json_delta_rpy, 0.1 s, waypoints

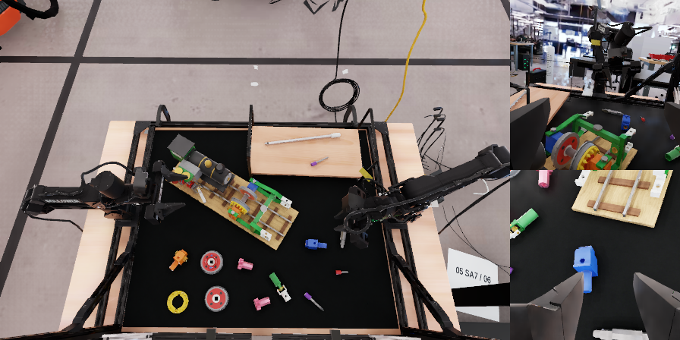R -58 -231 137, -7 66 -75, 96 -15 -22, 35. L 6 222 233, 4 -99 11, -99 -3 10, 80. Camera -297 6 1043, 41 1 -91, 1 -100 -1

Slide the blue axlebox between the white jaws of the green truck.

{"right": {"position": {"x": -12.6, "y": -1.8, "z": -15.6}, "rotation": {"roll": -8.6, "pitch": 1.9, "yaw": 1.2}}, "left": {"position": {"x": 0.0, "y": 0.0, "z": -0.1}}}
